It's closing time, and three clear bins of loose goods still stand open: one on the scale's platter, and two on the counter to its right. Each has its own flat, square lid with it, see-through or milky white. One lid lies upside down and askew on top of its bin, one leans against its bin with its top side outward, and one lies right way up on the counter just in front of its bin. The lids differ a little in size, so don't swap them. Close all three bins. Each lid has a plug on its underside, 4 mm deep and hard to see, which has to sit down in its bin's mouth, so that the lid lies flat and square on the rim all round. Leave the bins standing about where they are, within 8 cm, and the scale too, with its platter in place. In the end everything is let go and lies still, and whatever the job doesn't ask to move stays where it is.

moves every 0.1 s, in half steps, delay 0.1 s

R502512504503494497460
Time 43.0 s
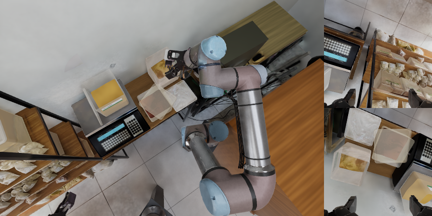C573 R513685356460587529440499420088 L405685210460587529440499420088

R503522508505486494460
R505534513508480491460
R506540514509476490490
R505536513508478491460
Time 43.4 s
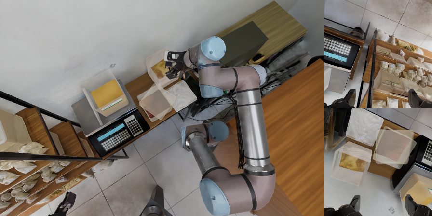C573 R514687357461587529444502417070 L405685210460587529440499420088

R506538514508478491460
R506540514508476491460
R505542515508474491460
R506544517509474490460
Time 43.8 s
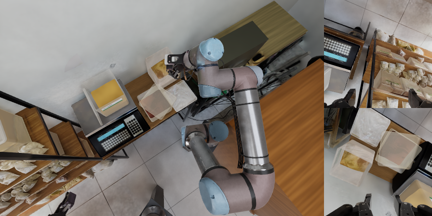C573 R514692358461588528453507412034 L405685210460587529440499420088

R503538514508478491473
R505538515508478491488
R506540514508478491493
R506542514509476490500
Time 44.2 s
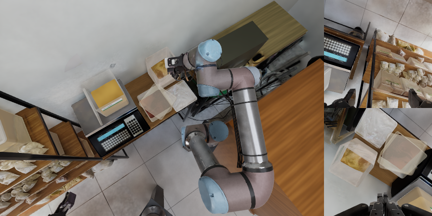C573 R515696360462588527462512408002 L405685210460587529440499420088

R506546517509474490500
R505538513508478491500
R505540513510476493500
R505540513511476491500
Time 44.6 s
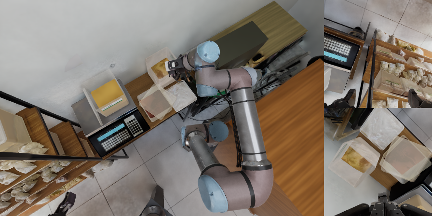C573 R516701362463589527472517406001 L405685210460587529440499420088

R505542515511474491500
R505544515511474491500
R506538514508478491500
R506540514510478493500
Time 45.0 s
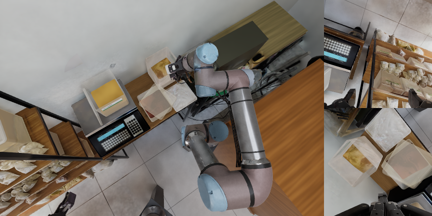C573 R516706363463589527483522404001 L405685210460587529440499420088

R506540514511478491500
R505544515511476491500
R505546515512474490500
R505540513508478491500
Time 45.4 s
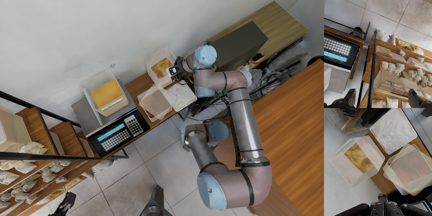C573 R517711365464589527492526404001 L405685210460587529440499420088

R505540513509478490500
R505542513511476491500
R505544513511476491500
R503546514511474491500
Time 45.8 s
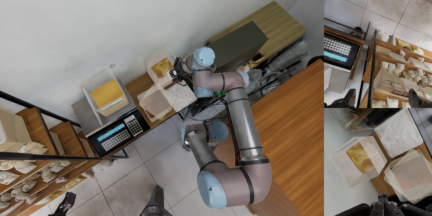C573 R517716367465589528503531405001 L405685210460587529440499420088

R505540513510478493500
R505540513510478493500
R505542513511476491500
R506544514511476491500
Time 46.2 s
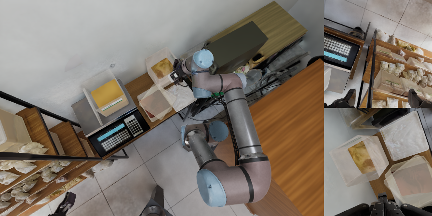C573 R518721368465589528513534407001 L405685210460587529440499420088

R505546515512474490500
R505540513510478493500
R505540513510478493500
R505540513510476493500
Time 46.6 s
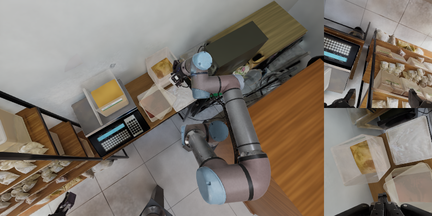C573 R518726370466589529524538411001 L405685210460587529440499420088

R505544513511474491500
R506546514511474491500
R505538513508478491500
R505540513508478491500
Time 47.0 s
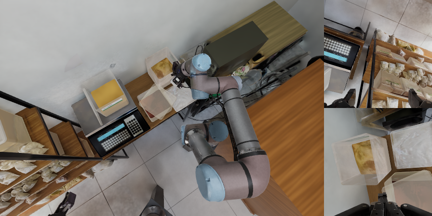C573 R519731371466589529534541415001 L405685210460587529440499420088

R505540513509476490500
R506544514511474491500
R506546514511472491500
R505538513510478493500
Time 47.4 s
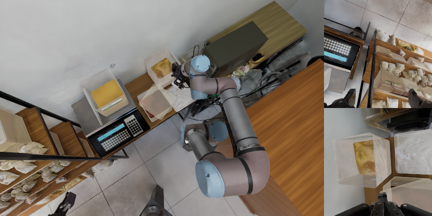C573 R520735373466590529544542421001 L405685210460587529440499420088

R505538513510476493500
R505540513508476491500
R506542514509474490500
R508544515509472490500
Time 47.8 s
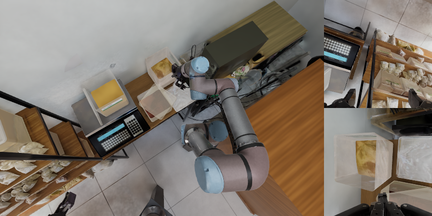C573 R520740374466589529553544428001 L405685210460587529440499420088

R508536512508478491500
R508538512508478491500
R506540514508476491500
R506542514508474491500
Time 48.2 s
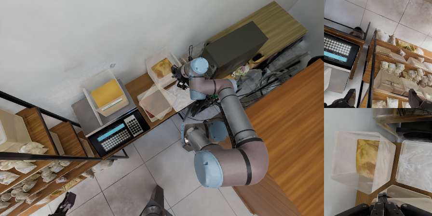C573 R521745376467590529562544435001 L405685210460587529440499420088

R508544515510472493500
R506536511508478494500
R505536513508476494500
R505538513508476491500
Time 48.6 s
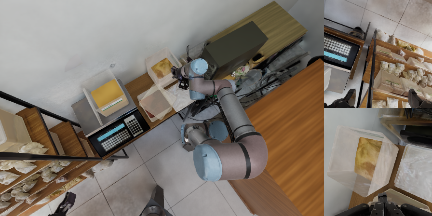C573 R522750378467590529570544444001 L405685210460587529440499420088

R506542514508474491500
R508544515509472490500
R508536512507478493500
R508536512507476493500
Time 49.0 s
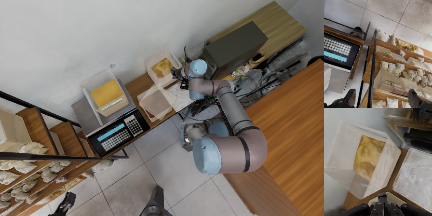C573 R523754379467590529577543453001 L405685210460587529440499420088

R508538512507476493500
R506542514508474491500
R508544515508472491500
R506536511507478493500
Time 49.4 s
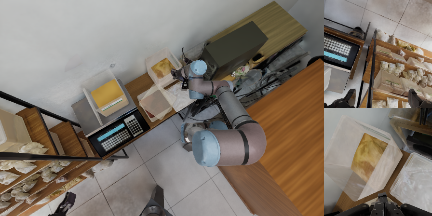C573 R523759381467590528583542462001 L405685210460587529440499420088

R506536511508476494500
R506538511510476493500
R506542514510474493500
R506544514511472491500
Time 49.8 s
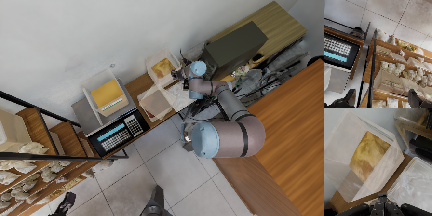C573 R524763382467590528587540472001 L405685210460587529440499420088

R506536511507478493500
R506538511507478493500
R506538511510476493500
R505542513510474493500
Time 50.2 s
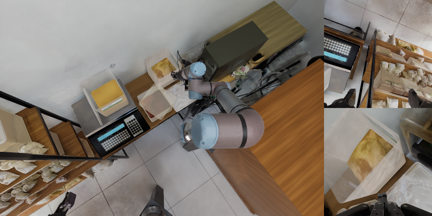C573 R525768384467590528591538483001 L405685210460587529440499420088

R505544513511472491500
R505538510510478493500
R505538510510478493500
R505540510510478493500
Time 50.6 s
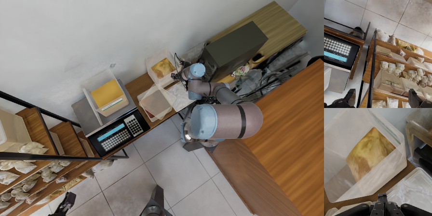C573 R526773385467590528593535494001 L405685210460587529440499420088

R506544511511476491500
R506546511511474491500
R505540510510478493500
R505540510511478491500
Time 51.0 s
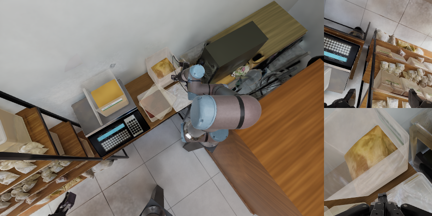C573 R526778387468590529595532505001 L405685210460587529440499420088

R503542508512478492500
R503544508512476492500
R503548508514476491500
R503542508512478492500
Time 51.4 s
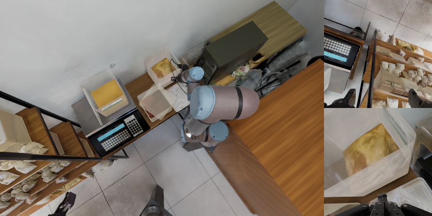C573 R527783388468590530595529515001 L405685210460587529440499420088

R503542508512478492500
R502544507514480491500
R502546507514478491500
R502548507515478489500
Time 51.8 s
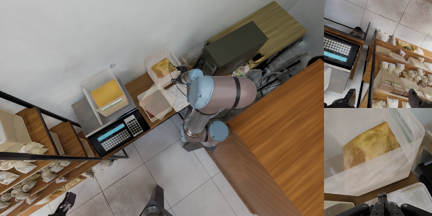C573 R527788389468589532594524525001 L405685210460587529440499420088

R500544506514480491500
R500544506514480491500
R499544504514482491500
R499542504514482491500
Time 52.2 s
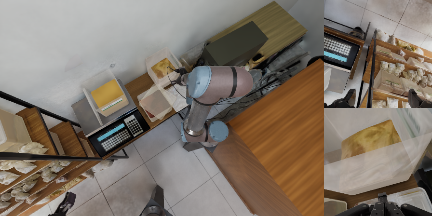C573 R527793390469588535592519535001 L405685210460587529440499420088

R500542503514482491500
R500538503512484492500
R499534501512486492500
R499528501511488494500
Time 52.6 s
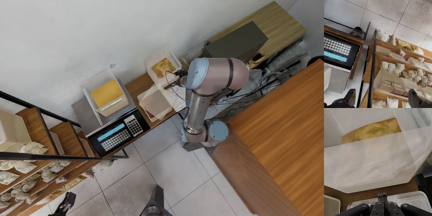C573 R527798390470588538590513542001 L405685210460587529440499420088

R499526501508490494500
R499524501508490494500
R499522501507490495500
R499522501507492495500
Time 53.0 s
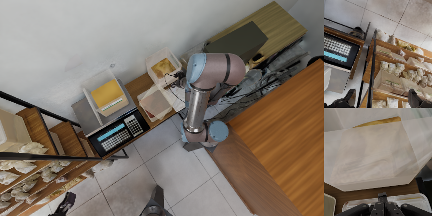C573 R527801391470587540588509546001 L405685210460587529440499420088

R499520501507492495500
R499518499507494495500
R499516499506494497500
R499514499506494497500
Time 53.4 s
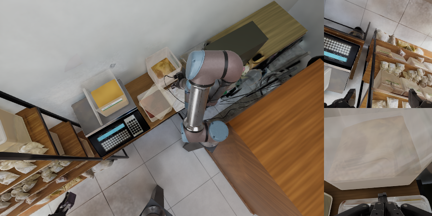C573 R527804391470586541587506549001 L405685210460587529440499420088

R499514499503494497500
R500512500503494497500
R499512501503496497500
R499510501
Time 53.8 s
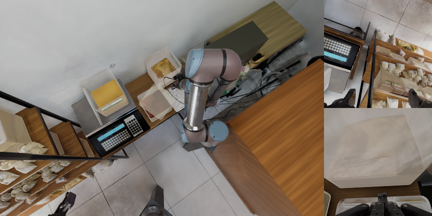C573 R527805391470586542586504551001 L405685210460587529440499420088

R499510501504496498500
R499508501
R499508501504496498500
R499508501
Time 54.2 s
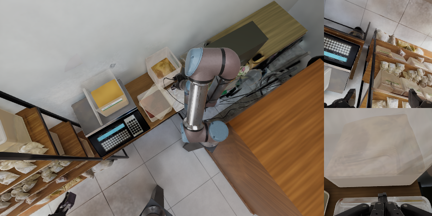C573 R527806391471585543585503553001 L405685210460587529440499420088

R499508501503496497500
R499508501
R499508501503496497500
R499508501
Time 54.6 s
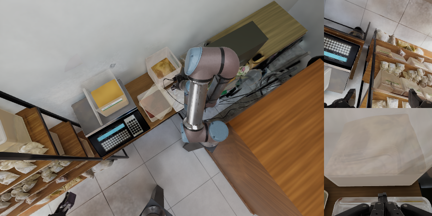C573 R527807391471585543584502554001 L405685210460587529440499420088

R500508500
R500506500
hold
hold
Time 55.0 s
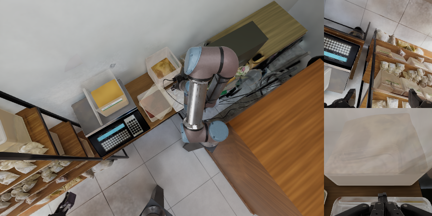C573 R527808391471585544584501555001 L405685210460587529440499420088

hold
hold
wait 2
R493506507506500503500
R488514516512500505500
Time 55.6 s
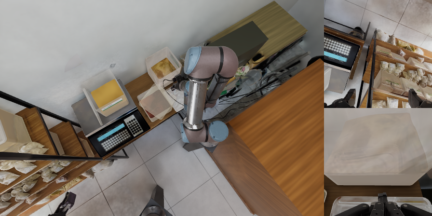C573 R527808391471585544584500555001 L405685210460587529440499420088

R485518519513498507500
R481524523516498509500
R481528526517498511500
R481526526517500511500
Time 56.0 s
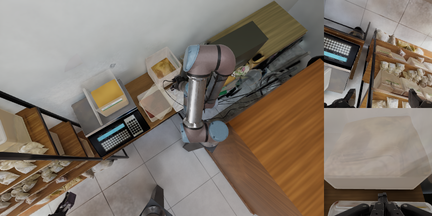C573 R526810393469582548583499555001 L405685210460587529440499420088

R487524520512500508500
R491522513507500507500
R496520507
R497520503
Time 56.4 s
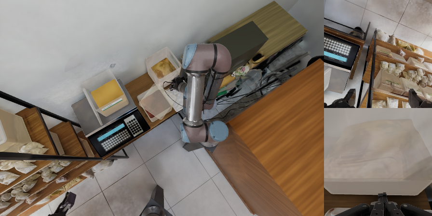C573 R524814396466578552583499556001 L405685210460587529440499420088

R500514500
R501510499
R508506488496500496500
R515504478490500493500
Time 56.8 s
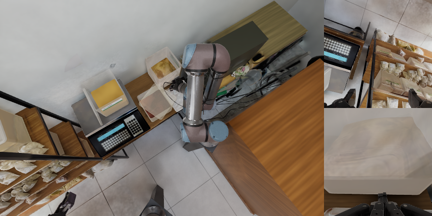C573 R524815396465577553583500556001 L405685210460587529440499420088

R520504469485500489500
R523502466484502488500
R519500471485502489500
R519500471485500489500
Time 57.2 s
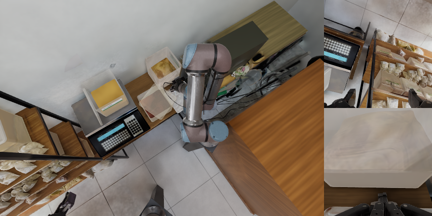C573 R526816393468581549583499555001 L405685210460587529440499420088

R516500471486500492500
R516500474486500492500
R516500474486500492500
R514500475488500492500
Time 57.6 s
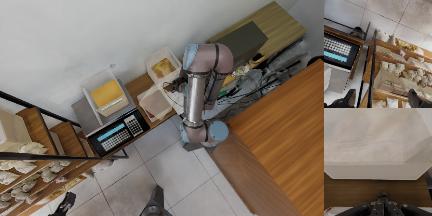C573 R528816390471585544583500555001 L405685210460587529440499420088

R513500477488500492500
R512500478490500493500
R510500480490500493500
R509500481491500495500
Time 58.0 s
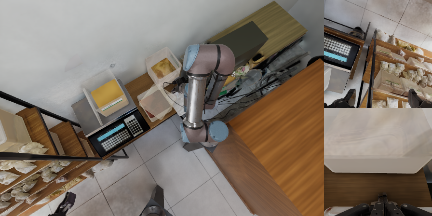C573 R529816388474588540583500555001 L405685210460587529440499420088

R509500484491500495500
R509500484493500496500
R508500486493500496500
R507500487494500495500
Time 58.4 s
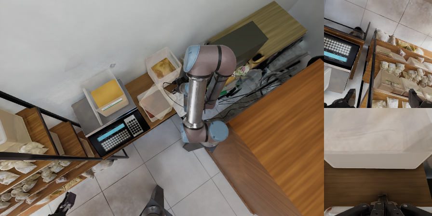C573 R530816386476590537583500555001 L405685210460587529440499420088

R507500487496500496500
R505490491494500495500
R503480494493500496500
R500480497494500497500
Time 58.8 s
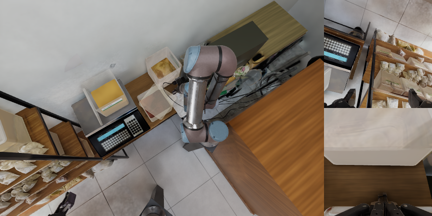C573 R531816384478591535583499555001 L405685210460587529440499420088

R499484499
R500490500
R500494500
R500496500
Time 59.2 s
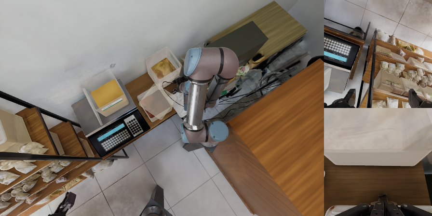C573 R531814384478592533583500555001 L405685210460587529440499420088

hold
hold
hold
hold
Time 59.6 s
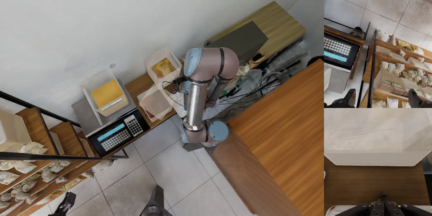C573 R531814384478592533583500555001 L405685210460587529440499420088

hold
hold
R504490498499502499500 L500506508501502501460
R510478498 L501512517504504504460
R514468497496504499500 L500518527506506505460
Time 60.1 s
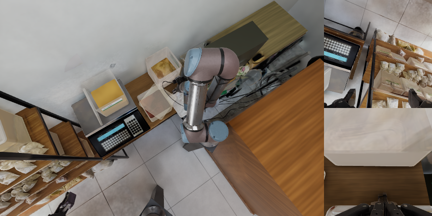C573 R532813384479592533583500555001 L405685210460587529440500420088

R518462495493506499500 L501522531507508507490
R521458495493506499500 L500522535507508507460
R520460496493506499500 L500522533507508507460
R523462499493508499500 L500524535509508508472
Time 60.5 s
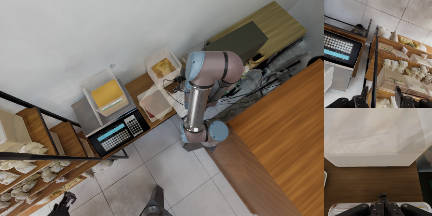C573 R533809384480593531584501554001 L405687214459585533438500422048

R526466502493508499500 L500524535509508508473
R527468506493508499500 L500526538510510509484
R530468509493508499500 L502528540510510509500
R530468511493508499500 L500528541510510509500
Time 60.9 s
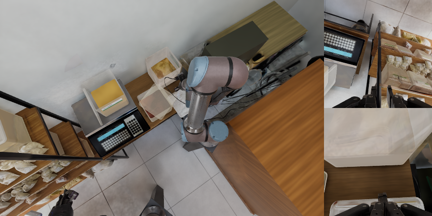C573 R536805384481594529586502551001 L405690218457582537435501424020

R529468510493508499500 L500528541510510509500
R527468509493508499500 L500528541509510511500
R529468507493508499500 L500528541509510511500
R527468506493508499500 L500528541509508511500
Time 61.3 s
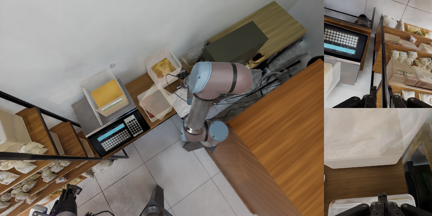C573 R539801385482595527588503548001 L405693223456579543432502427020

R527468506494508500500 L502528540509508508500
R527468506494508500500 L503528541509508508500
R527468506494508500500 L503528541510508509500
R527468506496510502500 L502530542510510509500
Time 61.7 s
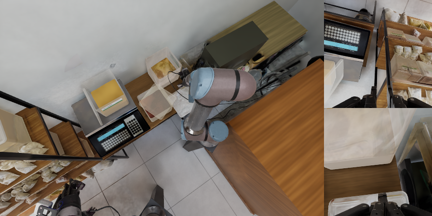C573 R542797386483595525589504545001 L405696228454575547430502429020

R527468506496510502500 L502530542510510509500
R524468506497510500500 L500530541510510509500
R524468506497508500500 L502530542509508511500
R526468505497508500500 L502530542509508511500
